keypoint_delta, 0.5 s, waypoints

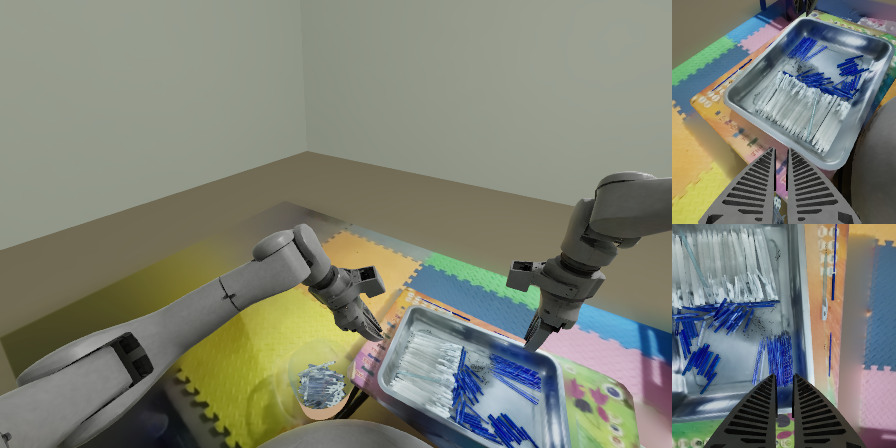R 462 556 415, 3 100 5, 57 -6 82, 21. L 107 566 445, 53 84 11, 7 9 -99, 14. Base. Camera 677, 0 50 87, 100 -1 0

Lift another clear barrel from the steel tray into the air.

R500500500497500496503500504 L567503490446526488456524497 B500500501
